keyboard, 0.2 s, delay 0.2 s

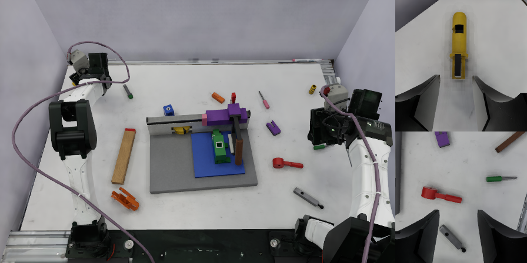R 358 753 446, -13 77 63, 98 1 19, 49. L -431 888 738, -67 54 51, 62 2 79, 43. Camera 954, 0 86 52, 100 0 0

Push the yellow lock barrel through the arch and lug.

L> f7 w2 x1
